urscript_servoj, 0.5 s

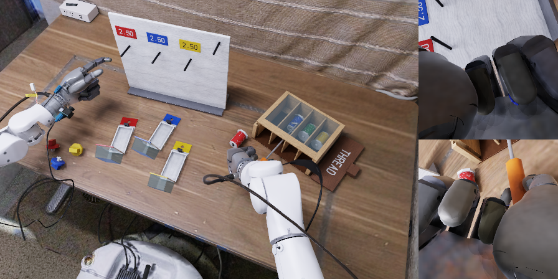R joints -40 -62 -25 -109 -121 47 -12, 557 -311 56, 57 -43 -70, -34 -90 28, 18, tips -12 -153 232, -9 -175 232, 4 -138 136, 28 -137 128, 37 -151 114. L joints 46 30 22 -73 -40 -16 -4, 664 208 173, 40 -90 16, 84 29 -47, 95, tips -67 117 222, -70 226 219, -24 140 125, -1 144 121, 16 150 113. Camera 84 -330 901, 52 18 -84, 33 -94 0
servoj([-0.6982, -1.0862, -0.4366, -1.9054, -2.1141, 0.8229, -0.2181]) # right
rq_move(205) # right
set_thumb([-0.012, -0.153, 0.232]) # right
set_index([-0.009, -0.175, 0.232]) # right
set_middle([0.004, -0.138, 0.136]) # right
set_ring([0.028, -0.137, 0.128]) # right
set_little([0.037, -0.151, 0.114]) # right
servoj([0.8011, 0.5277, 0.3881, -1.2815, -0.7002, -0.2758, -0.0757]) # left
rq_move(0) # left
set_thumb([-0.067, 0.117, 0.222]) # left
set_index([-0.070, 0.226, 0.219]) # left
set_middle([-0.024, 0.140, 0.125]) # left
set_ring([-0.001, 0.144, 0.121]) # left
set_little([0.016, 0.150, 0.113]) # left

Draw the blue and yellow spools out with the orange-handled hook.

servoj([-0.4779, -0.9987, -0.5808, -1.6662, -2.2483, 0.8132, -0.3921]) # right
rq_move(255) # right
